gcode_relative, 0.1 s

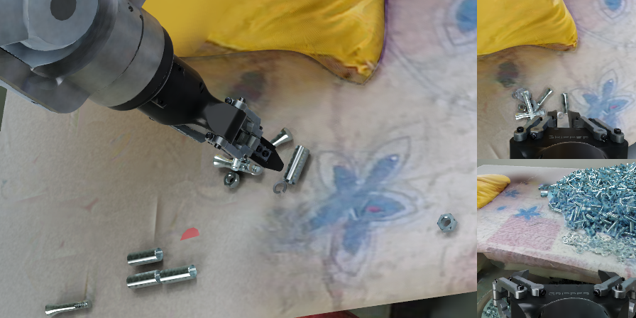R 297 -330 111, 78 23 -58, 26 -96 -3, 103. L 516 187 36, 3 -2 -100, -54 -84 0, 18. Camera 109 -233 710, 46 49 -74, 4 -84 -54

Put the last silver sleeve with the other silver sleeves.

T2 G91 G1 X0.2 Y-2.6 Z-0.1 A0.0 B0.3 C1.3 S18.9
